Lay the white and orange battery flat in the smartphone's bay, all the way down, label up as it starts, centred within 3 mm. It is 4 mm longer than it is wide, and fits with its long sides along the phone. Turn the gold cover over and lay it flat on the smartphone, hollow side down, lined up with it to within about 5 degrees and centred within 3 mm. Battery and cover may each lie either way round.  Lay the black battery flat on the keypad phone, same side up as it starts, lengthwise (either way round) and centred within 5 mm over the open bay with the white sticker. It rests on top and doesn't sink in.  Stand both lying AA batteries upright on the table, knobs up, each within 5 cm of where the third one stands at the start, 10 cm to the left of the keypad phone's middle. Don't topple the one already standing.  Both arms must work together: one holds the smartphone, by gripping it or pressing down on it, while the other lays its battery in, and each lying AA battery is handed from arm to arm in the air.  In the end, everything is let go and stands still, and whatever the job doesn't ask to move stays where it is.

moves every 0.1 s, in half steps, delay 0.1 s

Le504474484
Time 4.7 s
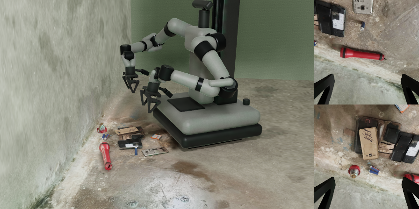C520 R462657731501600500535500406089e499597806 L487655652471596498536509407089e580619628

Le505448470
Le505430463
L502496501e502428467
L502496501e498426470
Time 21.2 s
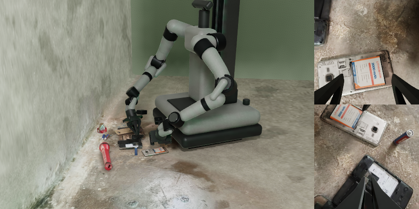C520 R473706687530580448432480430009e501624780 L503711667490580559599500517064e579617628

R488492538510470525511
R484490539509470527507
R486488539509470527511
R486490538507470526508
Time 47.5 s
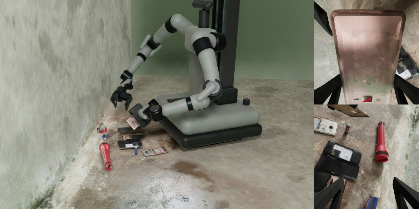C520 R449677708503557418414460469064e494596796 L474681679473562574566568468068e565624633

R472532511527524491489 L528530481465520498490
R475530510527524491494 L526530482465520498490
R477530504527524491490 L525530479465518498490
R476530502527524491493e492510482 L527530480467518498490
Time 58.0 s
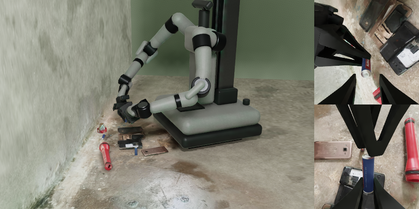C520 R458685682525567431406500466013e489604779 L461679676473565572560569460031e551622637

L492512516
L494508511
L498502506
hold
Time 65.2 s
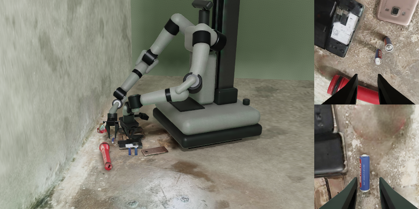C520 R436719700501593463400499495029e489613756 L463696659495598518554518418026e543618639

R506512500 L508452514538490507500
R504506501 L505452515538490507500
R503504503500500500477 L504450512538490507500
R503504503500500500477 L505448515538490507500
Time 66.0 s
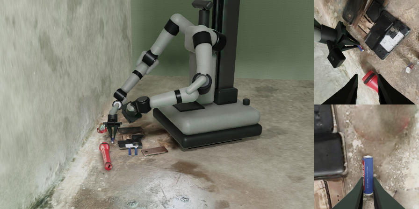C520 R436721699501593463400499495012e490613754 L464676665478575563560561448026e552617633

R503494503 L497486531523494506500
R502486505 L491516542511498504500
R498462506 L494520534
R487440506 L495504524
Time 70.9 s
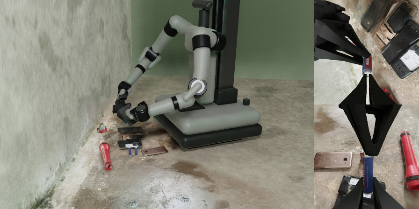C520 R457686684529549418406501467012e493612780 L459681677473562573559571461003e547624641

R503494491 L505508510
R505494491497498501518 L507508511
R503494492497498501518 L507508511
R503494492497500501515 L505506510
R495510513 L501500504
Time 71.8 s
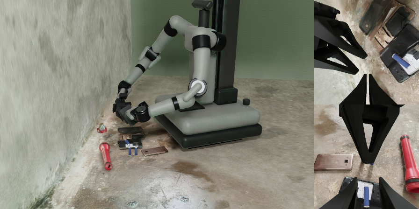C520 R458684685530548418406500466028e493611782 L460682678475563573561569461003e548624641

R504532529531514507516 L513506458473490488500
R508538520536518507516 L518514457471488485500
R512538513537516509522 L520518463470488483500
R509536512535516509514 L520520463470488483500
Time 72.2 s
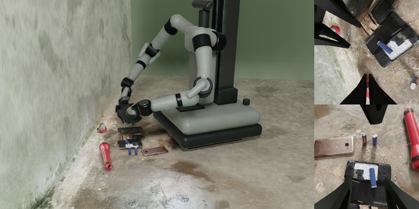C520 R459690690523563426404504474043e492607785 L462683672476576560568558455003e553622636

R508538514535516509522 L519516465470488483500
R509538512537516509515 L518516462469488485500
R516534502535514509519 L519516460468488484500
R517532500533516508511 L519516460468488482500
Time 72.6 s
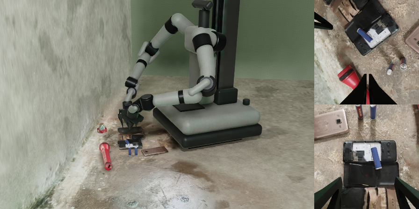C520 R462699694510584446401504487072e490605782 L465688664482591538580536452003e558619632

R515536501531516507506 L518514462470488483500
R516540502530512507500 L514512462469490485500
R511552498518508504500 L512510462469490486500
R506570507510504502500 L511510464469488486500
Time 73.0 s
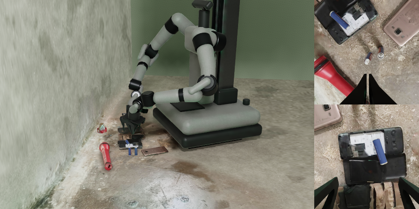C520 R465705693502593463400501496080e490608775 L469692657492598517587515454003e558618632

R507554511 L508520471476490489500
R504522508e509518499 L507530475482494491500
R497502503e504510506 L503542486491498495500
L503546491
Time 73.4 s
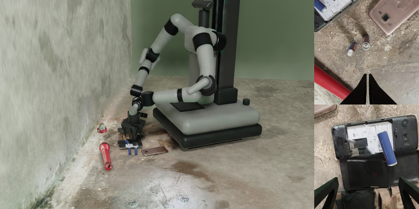C520 R466713694501594466400500498080e491612771 L472697651499600501591501457003e557619633

R502506507 L499540496
R502506507 L497522501
R498504506 L497518501
R496502505 L496516499
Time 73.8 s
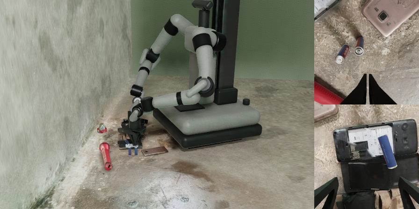C520 R466713693501594466400501498080e492613771 L473704649501600500591499458003e555621635

R497502503 L497518497
L498516499
L496514499
L496512501
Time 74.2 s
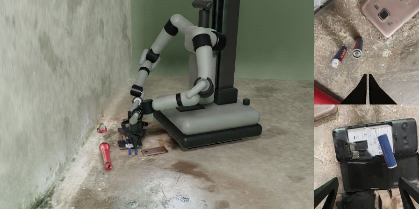C520 R466713694501594466400501498080e492613771 L473708649501600500590499457003e555622636

L496512499
L498512499
L497508501
L496502501
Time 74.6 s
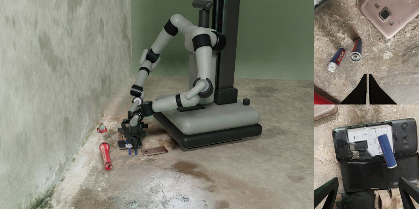C520 R466713694501594466400500498080e492613771 L473710648501600500590499457003e554623637

L496498501
L496498501
L496498501
L496498501
hold
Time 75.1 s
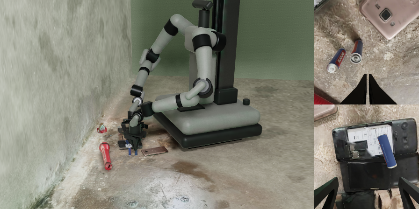C520 R466713694501594466400500498080e492613771 L473710648500600500590500457003e554623637

hold
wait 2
R497498497502496501496 L501496498
R494496493502492501500 L501492496
R484494490504486501480 L505482491
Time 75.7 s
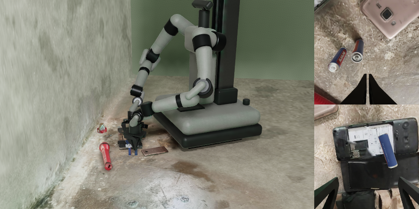C520 R466713694502594467400501497078e491613771 L472710648500600500590500457003e554623637

R476486478503478503482 L507472488
R476484472503472503474 L510462478
R477484470503472503485 L514454473
R478486473505472504481 L513446471
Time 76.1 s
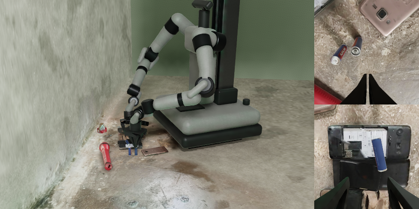C520 R461712692506595471402501483045e489610766 L474705648499600501590501456003e557620634

R478488473505474504491 L512444468
R487506476504482501495 L511446470
R494524481502488501500 L512448473
R502532488 L509452480502500501500
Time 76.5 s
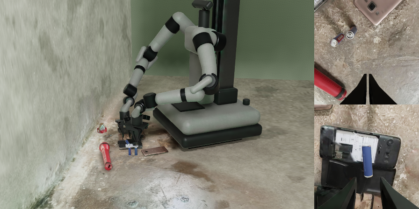C520 R457711689508596475405500470031e488608760 L475696644499600501590502457003e560616630

R508532490 L505458487505502504500
R505520491 L501466496509504505500
R503514491 L497472509514506507500
R503506492 L492476516517506511500
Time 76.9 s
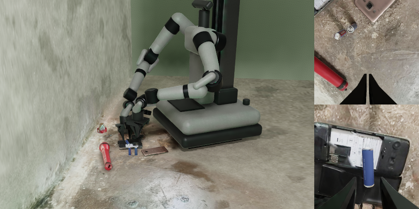C520 R458718688509597476405500467031e490611756 L476688642496600506589506455003e563611626

R503502492 L491480518517508511500
R503500492498500499475 L492482521518508509506
R503498492497500501475 L494486523518508509506
R502498494497500501487 L492486521518506509509
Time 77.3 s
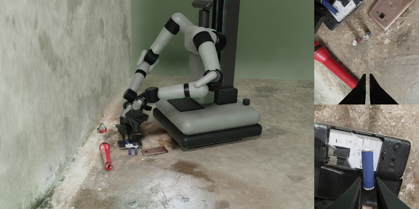C520 R458718688509597476405500467016e490611755 L473683647489597519585519451006e564610625

R501500496498500499495 L492486521520506509506
R502500494498498499495 L492486521520506509509
R501500496500498500495 L492486521520506509506
R501490498 L491486524520508509508
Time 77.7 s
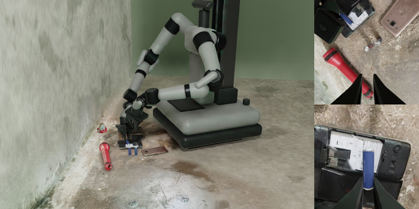C520 R458718687509596475406500467012e490611755 L472680650483593532581531450016e564610625

R500482500 L490486526520508509506
R498460499 L488484526520506509508
R493444502499500502490 L488482526520506509506
R490442505492500499490 L488484526519508511508
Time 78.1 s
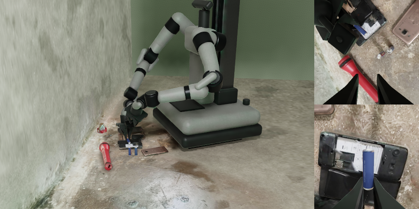C520 R459714686510596474406501467012e489610757 L470677655479587545575543451025e563612626

R490448503484500496490 L488484526519508511506
R492458505475500493490 L488484526520506509508
R491462501467500490490 L488482526522506510506
R488462498466502489490 L488482526522508510508
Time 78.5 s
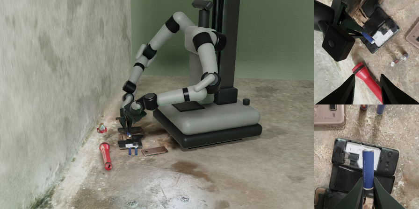C520 R459704685514591462406500466012e487606765 L468674660476579557569555453035e561614628

R499470502468502488490 L488482526520508509506
R507470498467500486490e513520545 L486484527517506511500
R505468498465498485490e515522540 L482480525517506511500
R504468499467498486490 L483496528512504507500
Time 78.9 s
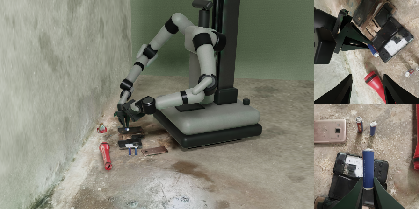C520 R458696683520578441406499467012e489607774 L466671665474569568562566457041e558617631

R506472502469500486490 L485508531509502503500
R503472499471500487490 L486512531505502504500
R501480503476500489490 L491518524
R501488504484500492490 L495518519
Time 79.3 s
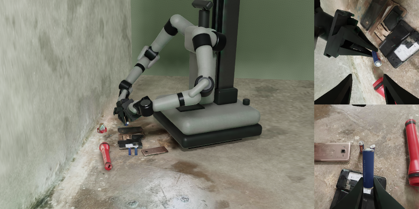C520 R459689681527561425406499466012e491611778 L464672670473564572559570459041e554620634

R502492505488500493490 L495510513
R499490504487498495490 L496504505
R499488504487500495490
R499488502488500493490
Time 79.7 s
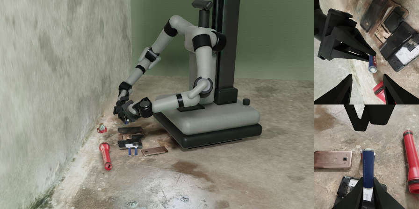C520 R459687681529552419406499466012e493613779 L463674672474564572559570459041e554622635

R503486499486498493490
R497488501487500495490
R500494500492500497490
R505498498
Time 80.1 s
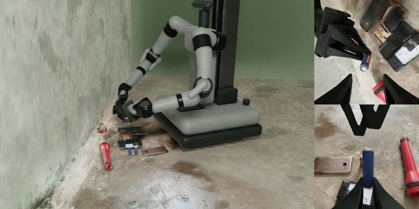C520 R458685682530544415406500466012e494615779 L463674672474564572559570459041e553622635

hold
hold
hold
hold
hold
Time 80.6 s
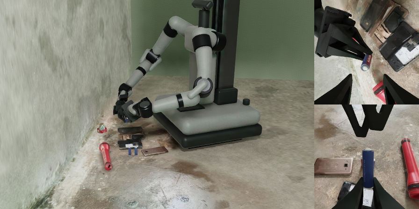C520 R459685682531543415406500466012e494615779 L463674672474564572559570460041e553622635

hold
hold
L499500504494500498500
L497502508491500497500
L495506513481500493500
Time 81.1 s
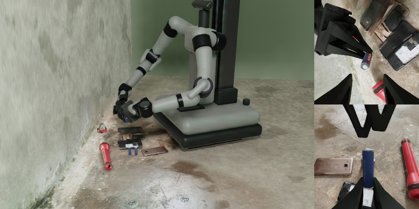C520 R459685682531543415406500466012e494615779 L462674672473565571560569460041e553622635

L496510516474500490500
L497510514481502493500
L497510509492502499500
L500518506
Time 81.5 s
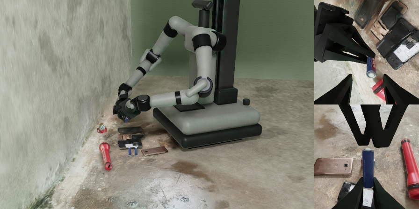C520 R459685682531543415406500466012e494615779 L460675675475574563562562452041e553621635

L500516513
L500512513499500497500
L500510511
L500512511
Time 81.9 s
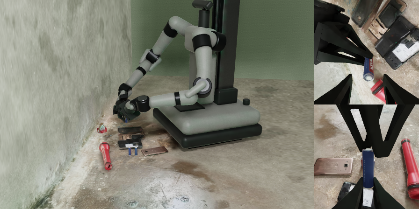C520 R459685682531543415406500466012e494615779 L460678676475575562563561451041e553622636

L500512511
L504510508
L504506506
L505504504501502498466
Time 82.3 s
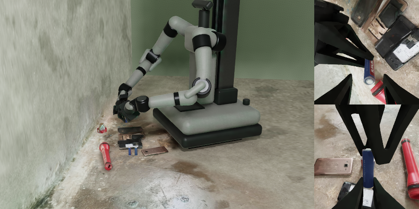C520 R459685682531543415406500466012e494615779 L459679677476575561563560451041e552623637

L505504504501502498466
L505504504501502498479
L503500503500502500495
L503500503500502500495
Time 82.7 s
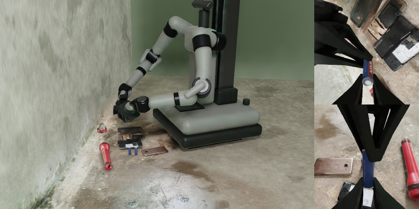C520 R459685682531543415406500466013e494615779 L460679677476575561563560451013e552623637

L503500503500502500495
hold
L501500503
hold
L501500503
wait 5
L499500502500500500514
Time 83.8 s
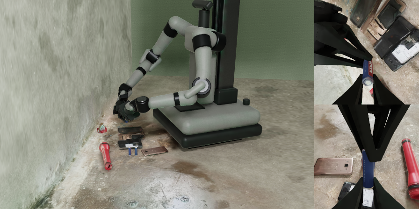C520 R459685682531543415406500465013e494615779 L460679677476575562563560451013e552623637

L499500502500500500514
L500500500500498500511
L496500492
L498502493
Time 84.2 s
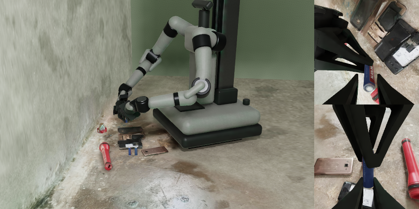C520 R459685682531543415406500466013e494615779 L460680679477575562562560450025e552623638

L499500496
L503500499
L504502499
L504504499
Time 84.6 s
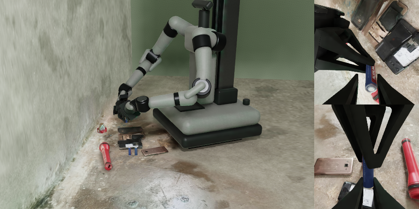C520 R459685682531543415406500466013e494615779 L460679679476575562563561451025e552623638

hold
L501502498500500500482
L501502498500500500482
L499500497500500500491
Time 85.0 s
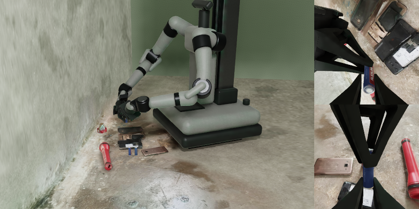C520 R459685682531543415406500466013e494615779 L460680679477575562563560451016e553624638

L500498500500500500495
L500498500500500500495
L500500500500500500495
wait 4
R499498502500500500518
R499500502500500500518
R499500502500500500515
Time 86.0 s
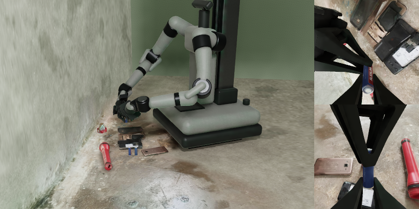C520 R459685682531543415406500466021e494615779 L461680679477575562563560451013e553623638

hold
R494500515 L503494492
R488502527 L505488487
R490510539510504502500 L511500470488494493490
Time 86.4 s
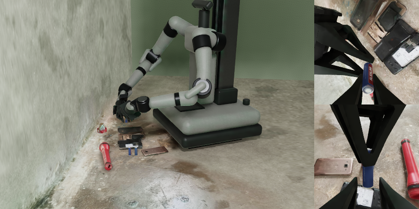C520 R459684682531542415406500465029e494615780 L461680679477575562563560451013e553623637

R488522549518508502500 L513510460477488487490
R500528536528512506512 L519522454470484483490
R509528516531514507512 L523530455469486480490
R515526506533512508518 L523532455467486479490
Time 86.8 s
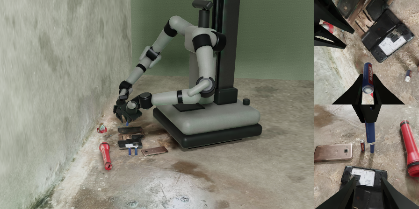C520 R458690690525555420404503472036e493611784 L463681671478585548572547449013e557621634

R511526506533512508512 L524534453466484481490
R509528510533512508519 L521528454468484482490
R510528512533512508513 L522530453467484479490
R512528509533512508519 L524532453467484479490
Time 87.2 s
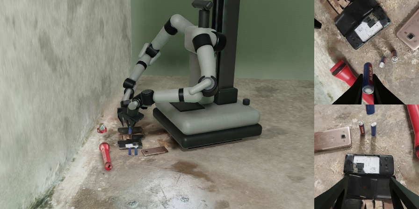C520 R461696692516573434402505482059e492607784 L467687662486596526583525450013e559619632

R514526503533512508513 L520526456468486482490
R517522495531512509513 L515530459471488485490
R519522494530512507507 L512538466477490487490
R516526497526510505500 L508548479488494491490
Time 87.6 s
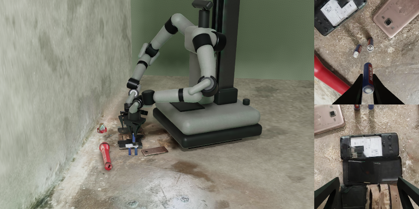C520 R463702695506588453400502493078e491606780 L471694653496600504589505456013e558619633

R512524496519506505500 L506550489495498496490
R509522499516506504500 L502544494
R505518504510504502500 L501526504
R506520502 L501522504
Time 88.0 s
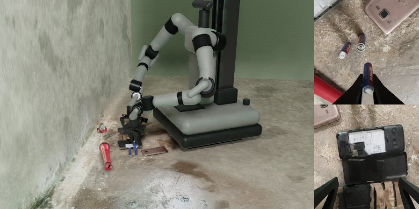C520 R464706694501593464400500497080e490608774 L472702649499600500591500458013e557622635

R505524504 L497522501
R507526505 L500524500
R506522500 L501520503
R503518497 L499516504
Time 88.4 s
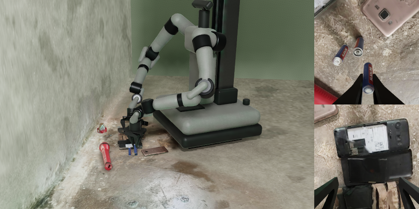C520 R465709694501594466400501498080e491610773 L473707649499600500590500457013e556623636

R503516499502500501500 L499516504
R503516499 L499516502
R503516499 L499516502
R504512501 L497512501
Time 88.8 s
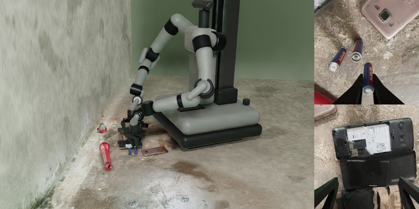C520 R465712694501594466400500498080e491611772 L473709649499600500590500457013e556624637

R504508501e507512505 L497506503
L497502503
R504502499
R505500498
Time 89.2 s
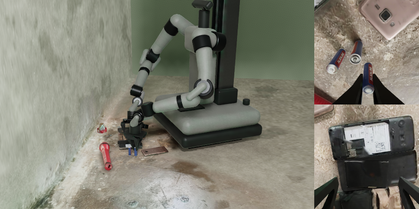C520 R465713694500594466400499498080e492613772 L473710649499600500590500457013e555624638

R504500499
hold
hold
hold
